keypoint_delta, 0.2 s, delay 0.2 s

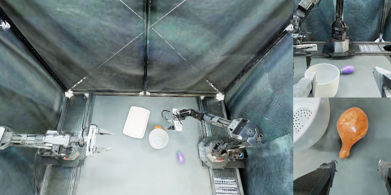R 174 1071 332, -54 84 -11, -9 7 99, 45. L -155 848 175, 100 -2 -1, -1 -6 -100, 66. Camera 1142, 3 89 45, 100 -3 0

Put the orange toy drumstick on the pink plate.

R499510493497500509500498500 L500500500
